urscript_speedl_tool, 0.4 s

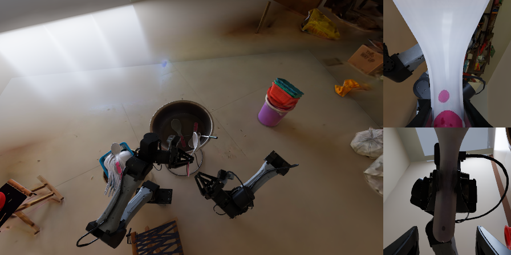R 31 653 166, -72 -18 67, -21 98 3, 51. L -6 644 236, 98 19 -3, 19 -98 3, 24. Camera 1352, 0 85 52, 100 0 0

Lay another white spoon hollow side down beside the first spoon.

speedl(in_tool([0.001, 0.000, 0.000, 0.00, -0.01, 0.00]), a=5) # right
rq_move(121) # right
speedl(in_tool([-0.001, 0.000, 0.000, 0.00, 0.00, 0.00]), a=5) # left
rq_move(255) # left
